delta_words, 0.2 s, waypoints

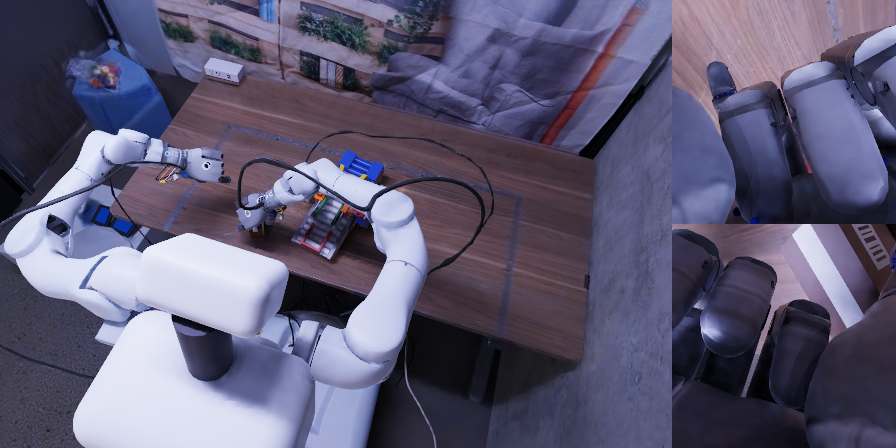R -245 1165 709, -7 86 50, 99 1 12, 59, tips -57 -130 242, -54 -203 242, -19 -136 143, 4 -133 146, 21 -137 140. L -367 1094 823, -7 73 68, 99 -2 12, 50, tips -86 135 218, -86 197 218, -35 142 113, -14 142 110, 7 145 107. Camera 1221, 0 86 51, 100 0 0

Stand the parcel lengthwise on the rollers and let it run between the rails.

R left 5 down 15 away 5 tipaway 0 close 6t501498500i501503500m500500500 L right 0 open 3t500500500i500499500m500500500
